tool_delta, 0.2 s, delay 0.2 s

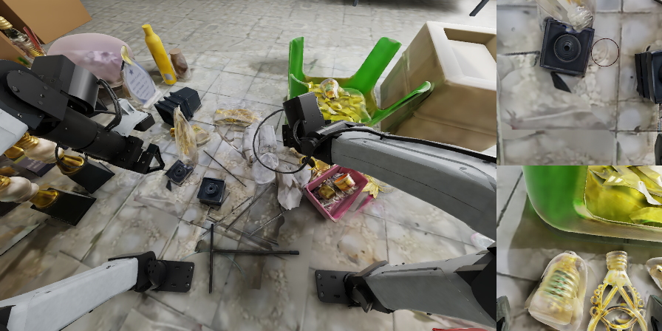R 179 406 360, 30 62 72, 95 -28 -15, 87. L -276 343 217, 8 97 23, 95 -1 -31, 97. Camera 541, -2 87 50, 100 2 0

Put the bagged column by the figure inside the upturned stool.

R490498483491497499501 L500500500500500500501
